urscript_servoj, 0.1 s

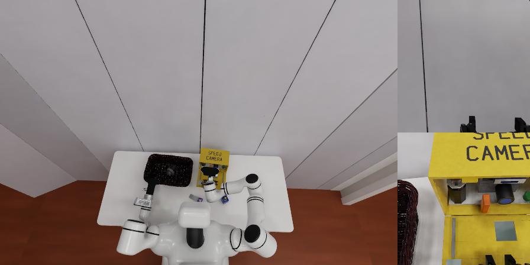R joints 71 101 20 92 37 -75 -71, 370 -79 91, 46 -4 -88, -9 -100 0, 20. L joints -10 -119 -11 -11 100 92 3, 389 265 152, 97 -14 19, -12 -98 -14, 62. Camera -96 -8 1435, 52 1 -85, 4 -100 1
servoj([1.2399, 1.7685, 0.3501, 1.5978, 0.6487, -1.3093, -1.2379]) # right
rq_move(174) # right
servoj([-0.1685, -2.0684, -0.1836, -0.1956, 1.7478, 1.6094, 0.0546]) # left
rq_move(0) # left

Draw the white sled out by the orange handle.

servoj([1.3165, 1.7337, 0.4269, 1.3610, 0.7971, -1.1787, -1.4570]) # right
rq_move(156) # right
